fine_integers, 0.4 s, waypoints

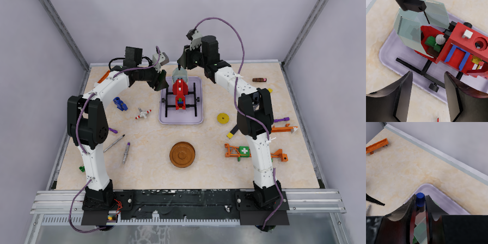R 590 13 191, 65 71 -26, 66 -70 -26, 14. L 505 89 143, 42 -73 -54, -86 -50 1, 48. Camera -114 -18 855, 49 2 -87, 0 -100 -2
59032,1267,19092,-20052,-5739,-13592,1415,50474,8871,14262,20831,-11912,11310,4800

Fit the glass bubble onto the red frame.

58345,1250,19320,-19807,-5899,-14061,0,50478,8880,14256,20842,-11911,11300,4806
